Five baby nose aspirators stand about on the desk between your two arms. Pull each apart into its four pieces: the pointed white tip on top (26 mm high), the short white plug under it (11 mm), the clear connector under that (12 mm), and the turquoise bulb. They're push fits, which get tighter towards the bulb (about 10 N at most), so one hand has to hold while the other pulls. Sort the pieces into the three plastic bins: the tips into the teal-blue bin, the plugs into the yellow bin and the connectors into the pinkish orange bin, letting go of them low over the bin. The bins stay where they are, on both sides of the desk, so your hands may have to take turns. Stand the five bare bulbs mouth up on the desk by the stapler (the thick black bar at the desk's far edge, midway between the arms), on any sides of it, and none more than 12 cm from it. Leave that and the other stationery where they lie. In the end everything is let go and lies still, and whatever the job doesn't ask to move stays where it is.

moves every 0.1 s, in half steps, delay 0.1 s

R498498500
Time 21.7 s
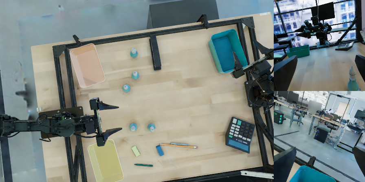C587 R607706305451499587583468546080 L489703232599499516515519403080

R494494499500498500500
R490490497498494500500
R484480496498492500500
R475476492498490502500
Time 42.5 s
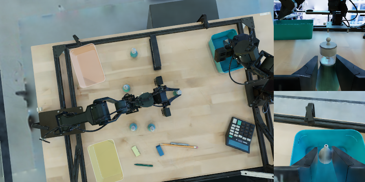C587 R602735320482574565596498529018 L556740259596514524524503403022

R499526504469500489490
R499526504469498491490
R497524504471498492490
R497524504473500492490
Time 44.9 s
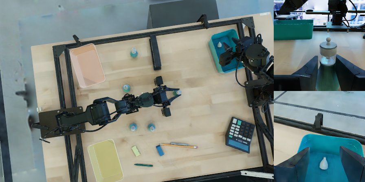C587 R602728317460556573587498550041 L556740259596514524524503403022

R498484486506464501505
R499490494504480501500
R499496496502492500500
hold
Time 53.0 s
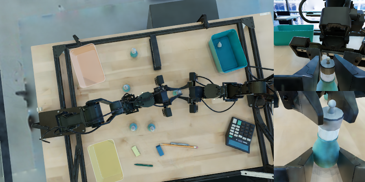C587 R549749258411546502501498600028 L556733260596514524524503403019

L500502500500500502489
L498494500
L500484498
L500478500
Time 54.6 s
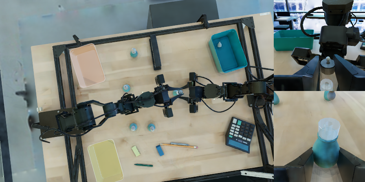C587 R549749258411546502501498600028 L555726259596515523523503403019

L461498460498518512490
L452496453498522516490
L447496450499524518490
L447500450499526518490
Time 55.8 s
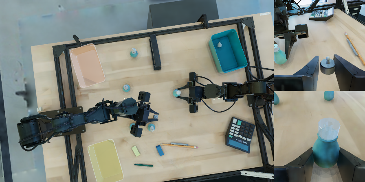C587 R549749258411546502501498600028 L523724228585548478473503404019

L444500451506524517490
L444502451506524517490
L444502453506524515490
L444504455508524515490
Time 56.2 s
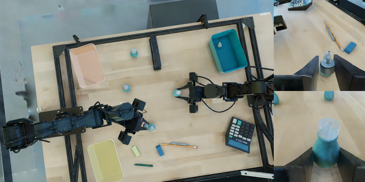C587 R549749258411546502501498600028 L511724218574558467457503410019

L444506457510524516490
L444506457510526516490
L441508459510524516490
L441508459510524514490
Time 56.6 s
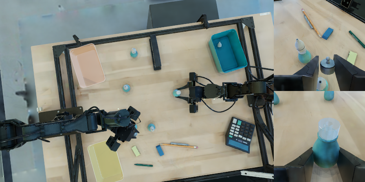C587 R549749258411546502501498600028 L498726209561568459441503419019

L441510459510524514490
L441510461510524514490
L441510461512524514490
L441510463512522512490
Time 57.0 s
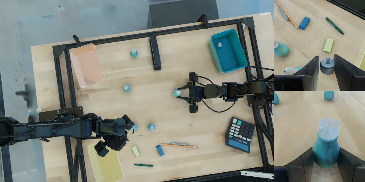C587 R549749258411546502501498600028 L485728201546576454428502431019

L441510463513522510490
L441510463513524510490
L441512461514524512490
L443514461515522510490
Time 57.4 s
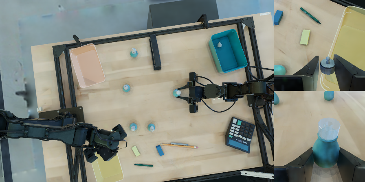C587 R549749258411546502501498600028 L471730193531584456416503446019

L451526462519520511490
L459540464520516513490
L478554470520510513490
L491562478521506511490
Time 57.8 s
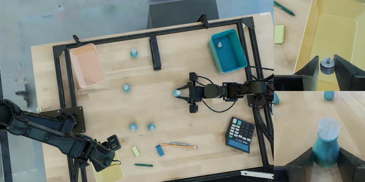C587 R549749258411546502501498600028 L463738187520591464410502455019

L499540490513502506490
L501532492509500505490
L505536491509500505490
L503528494508500503490
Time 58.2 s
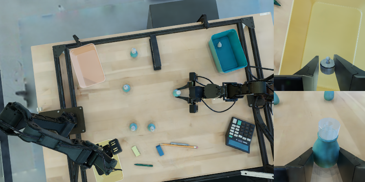C587 R549749258411546502501498600028 L464746185515595471410501457019

L504510499504500501515
L502504502502498500515
L499494504498498500511
L497482506496500497500
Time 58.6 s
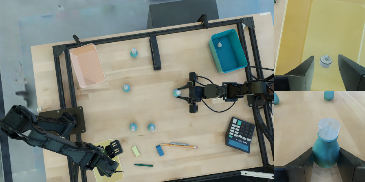C587 R549749258411546502501498600028 L464747185516595473410502457033

L495464509492500497500
L494450511489500494500
L497466506491500495500
L500490502
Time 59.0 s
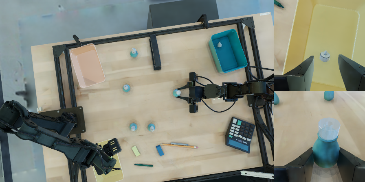C587 R549749258411546502501498600028 L463740187518593467410502456033

hold
hold
hold
L501486508492498497500
L500470512485498494500
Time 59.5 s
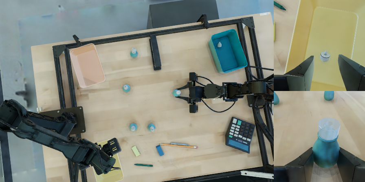C587 R549749258411546502501498600028 L463739187520592466410503456033

L517462525483490491500
L533464537483482489500
L546472545485476490500
L548480545487474490500
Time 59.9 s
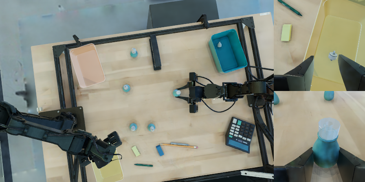C587 R549749258411546502501498600028 L469732193529586458416502446033

L550482544489474490500
L552480546491474491500
L552480546491474491500
L552482546491474491500
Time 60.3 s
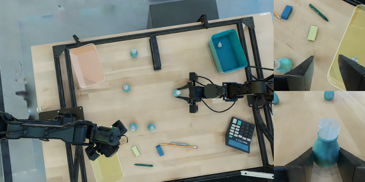C587 R549749258411546502501498600028 L480728202542581459428503431033

L552482546489474490500
L552482546491474491500
L552486546492474489505
L552488546492474489505
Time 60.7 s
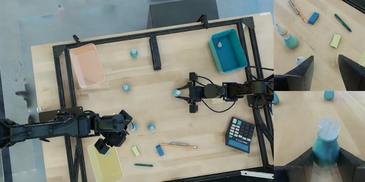C587 R549749258411546502501498600028 L492725211555575463441503419034

L554490548494472487500
L554494548494472489500
L554498548494474487500
L553500550494474487500
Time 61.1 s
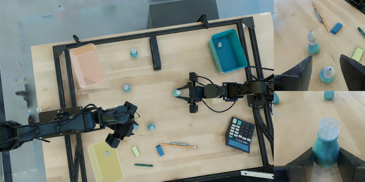C587 R549749258411546502501498600028 L503724220567568471458503409037

L554504548494472487500
L554504548496472487500
L552510548496472487500
L551510550496474487500
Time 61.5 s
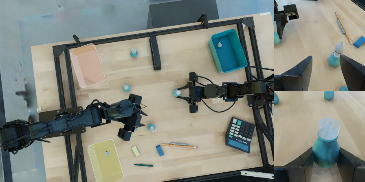C587 R549749258411546502501498600028 L515725230577561483476503403037

L550514548498474488500
L552516548498474486500
L552516546498474486500
L550518548500474488500
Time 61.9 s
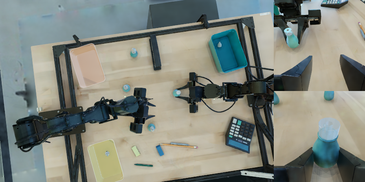C587 R549749258411546502501498600028 L526728239584554496494503400037

L551516550500474488500
L552514548500474486500
L552514548500474486500
L552516548502474486500
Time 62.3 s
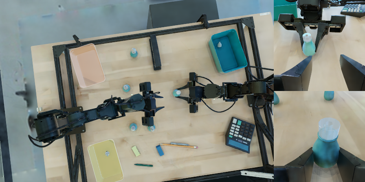C587 R549749258411546502501498600028 L537732249588547512512503401037

L554518544502478488500
L555522538501482492500
L555518526501490496500
L554516520500494498500
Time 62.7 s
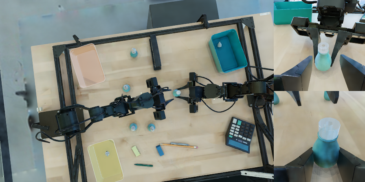C587 R549749258411546502501498600028 L548736257588542523524504403037

L545508513
L535502509
L519498509500500500471
L510498503500500498471
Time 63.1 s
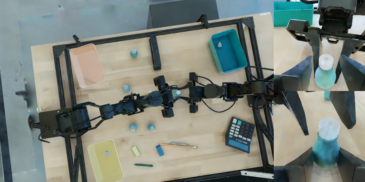C587 R549749258412547502501498600028 L555738259588541524525503403022

L502500500500500500482
L500502502500500500490
L502498498500500500490
L500500502500500500490
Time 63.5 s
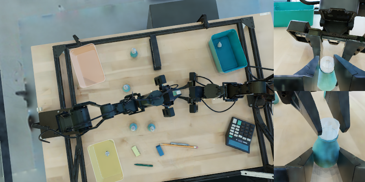C587 R549750258412547502501498600028 L555738260588541524525503403019

L500490500
L500480498
L500474498
L500468500
R502506500 L502464500
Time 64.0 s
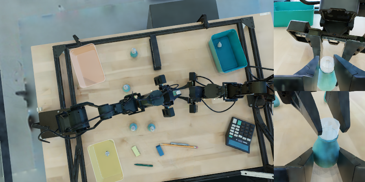C587 R548748258410544502501498600028 L555736259587543524525503403019

R504508501 L502462502
R504506501 L504472501
R504504503 L504478501
R498496500
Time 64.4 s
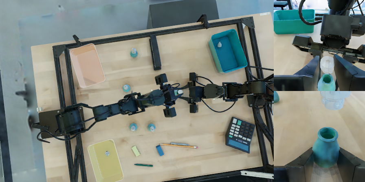C587 R549750258412547502501498600028 L555729260588541524525503403019

R498496500
hold
hold
hold
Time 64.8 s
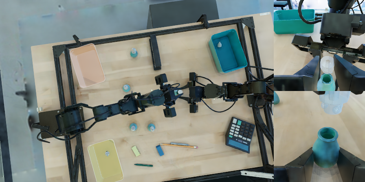C587 R549749258411546502501498600028 L555729260588541524525503403019

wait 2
L483502506499496504490
L466502511497490506490
L447502518497486510490
L436502523496484512490
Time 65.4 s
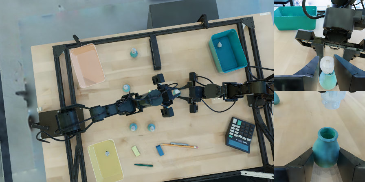C587 R549749258411546502501498600028 L550730261585545528529503404019

L432502524494482511490
L432502524494482511490
L432500522494484511490
L430500522494484511490
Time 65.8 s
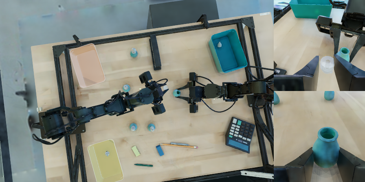C587 R549749258411546502501498600028 L536730266577553535540503408019

L432500522494482511490
L432502522494482511490
L432500524494482511490
L430500522492482511490
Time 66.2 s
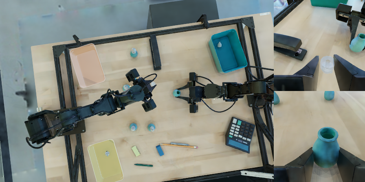C587 R549749258411546502501498600028 L522731271568560542550503414019

L430500520493482509490
L430500520493482509490
L430500520493482509490
L431500516493484509490
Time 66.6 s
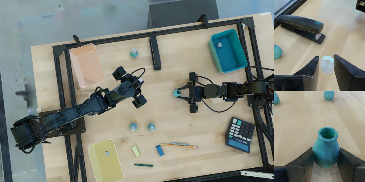C587 R549749258411546502501498600028 L508731276558567546561503420019

L429502514492484511490
L429500514492482511490
L429500514491482509490
L430500512491482509490
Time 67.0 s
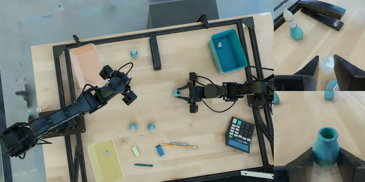C587 R549749258411546502501498600028 L494731279547574549570503428019

L430500510491484509490
L430502510491484509490
L428502508489484508490
L428500508491482507490
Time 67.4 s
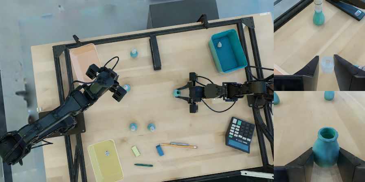C587 R549749258411546502501498600028 L480731282536579549578503437019

L428500508491482507490
L430500508491484507490
L430500510489484506490
L432500510489484506490
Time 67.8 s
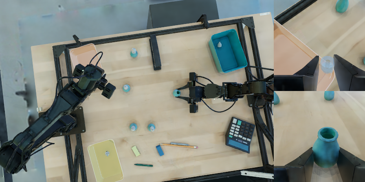C587 R549749258411546502501498600028 L465732283527584547585503447019

L437514513485484508490
L443530514480486509490
L465546517480490511490
L485558518480494511490
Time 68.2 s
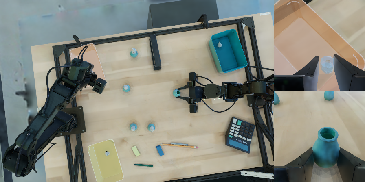C587 R549749258411546502501498600028 L454738286517591537589502455019

L499538510487498506490
L501530510492500503490
L502534512491500505490
L503524508493500503490
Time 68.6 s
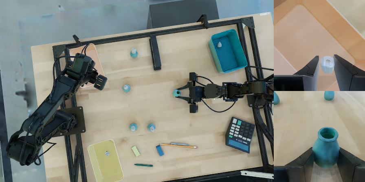C587 R549749258411546502501498600028 L454746288513595529590502456019

L501508504498500502515
L502502502500500500515
L498492500502500498512
L497480495505500497500
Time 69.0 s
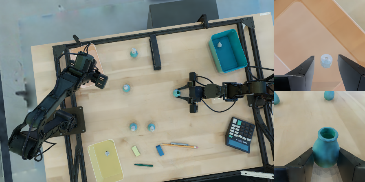C587 R549749258411546502501498600028 L455747288512595529590502456033

L495462491508500497500
L496452487511500496500
L497468493508500497500
L500488500
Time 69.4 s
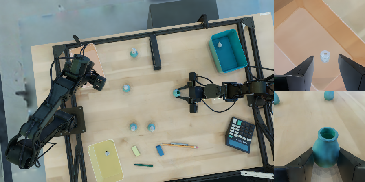C587 R549749258411546502501498600028 L454740286515593534590502456033

hold
hold
hold
R492500515500504500490
R476498555500514498490
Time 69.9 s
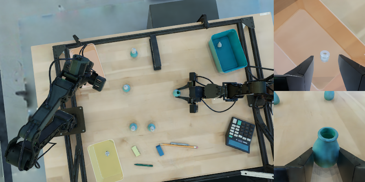C587 R549749259411546502502498600028 L454740287515593534589502455033

R460492605500528500490
R455486653500540500490
R464482687500548500490
R481482697500548500490
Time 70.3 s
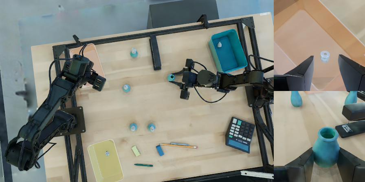C587 R540747287415547525527498596028 L454740287515593534590502455033

R499482688500546500490
R510482655500536500490
R510488596500522500490
R506496539500510500490
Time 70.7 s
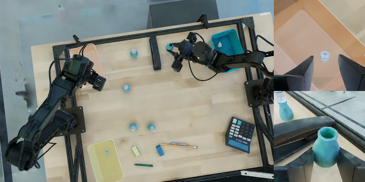C587 R540744319425547546551497586028 L454740287515593534590502455033

R499500506
hold
hold
hold
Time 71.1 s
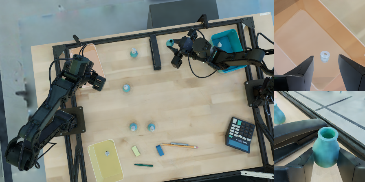C587 R539744319425547546551498586028 L454740287515593534590502455033

hold
R496506501
R491512507
R489516508
R485514508
R485516508
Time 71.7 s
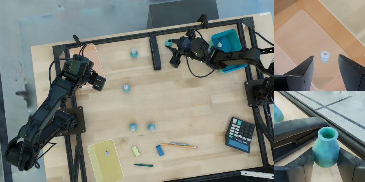C587 R537747320425547546551498586028 L454740287515593534590502455033

R484514510
R489518506
R491518505
R494510501500498500516
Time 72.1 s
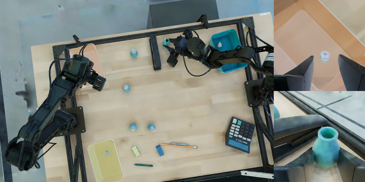C587 R535751322425547547552498586028 L454740287515593534590502455033

R496504499500498500516
R500502502500500500511
hold
R500492500
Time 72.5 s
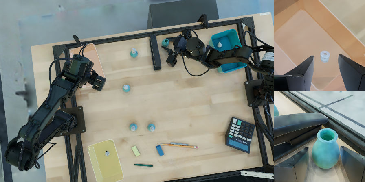C587 R535751322425547546551498586043 L454740287515593534590502455033

R501480496
R502474498
R504474499
R502472498
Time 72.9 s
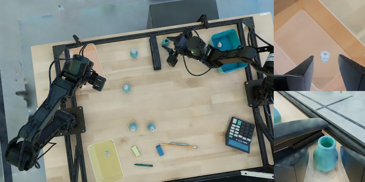C587 R535747322425547546551498586043 L454740287515593534590502455033

R502472498
R504474501
R502474500
R502472498
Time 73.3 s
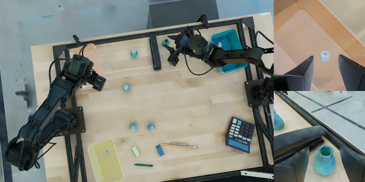C587 R535742321425547546551498586043 L454740287515593534590502455033

R502472498
R502470500
R504472501
R502482500
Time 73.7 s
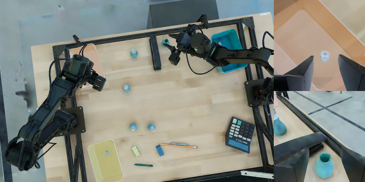C587 R536736321425547546551498586043 L454740287515593534590502455033

R502494500
hold
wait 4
R479498481502494502500
R428494429503478505500
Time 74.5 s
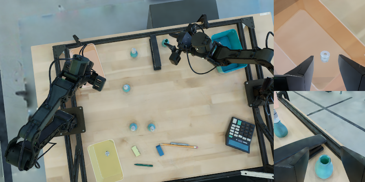C587 R535735320424547546551498586043 L454740287515593534590502455033

R372488354503458508500
R348486294502446510500
R359486265504444513500
R395490280502450510500
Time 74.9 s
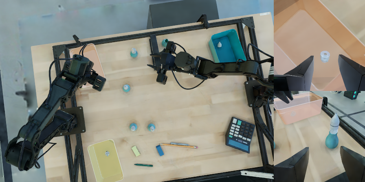C587 R509733283410540519520498598043 L454740287515593534590502455033

R440494348501468506500
R477498436500486502500
R496500487
hold
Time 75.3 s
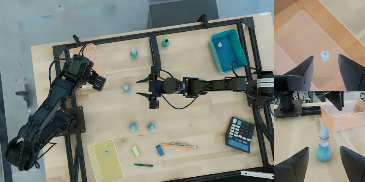C587 R502732265407537506505498600043 L454740287515593534590502455033

hold
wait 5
R492502501
R482502499
R478502499
